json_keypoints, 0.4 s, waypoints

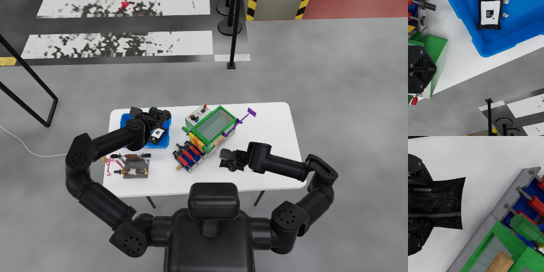R 418 -125 109, 23 24 -94, 96 -18 19, 56. L 612 223 293, 55 -27 -79, 70 -36 62, 0. Camera -93 15 1377, 47 1 -88, 1 -100 -1
{"right": {"points": [390.6, -153.3, 222.4, 381.5, -117.6, 102.0, 455.0, -131.5, 116.5]}, "left": {"points": [545.4, 255.4, 387.9, 618.7, 219.0, 299.5, 604.6, 226.1, 287.2]}}

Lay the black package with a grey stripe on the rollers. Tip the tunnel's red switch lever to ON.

{"right": {"points": [337.0, -45.4, 238.3, 338.2, -17.1, 119.0, 385.8, -8.0, 132.2]}, "left": {"points": [499.0, 324.1, 398.8, 575.7, 295.4, 310.5, 560.9, 300.9, 298.2]}}
